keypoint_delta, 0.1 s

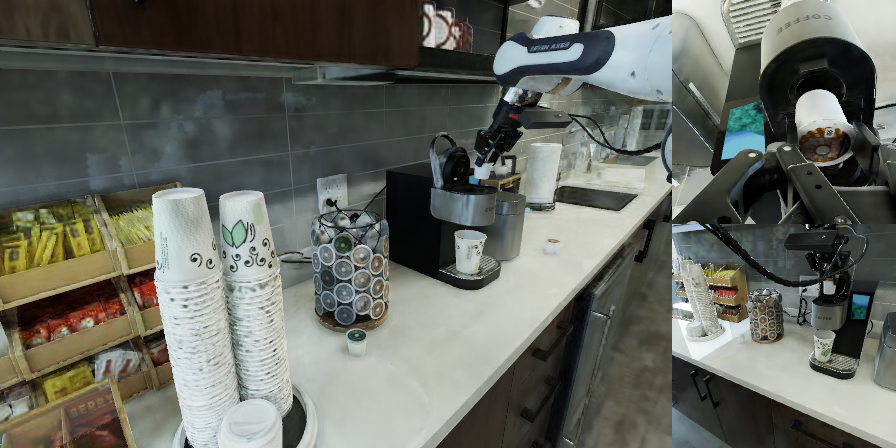R 402 151 926, -20 91 37, -90 -2 -43, 44. Camera 524, -1 32 95, 100 4 0

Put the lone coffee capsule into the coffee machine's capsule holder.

R498501501464499484537502518
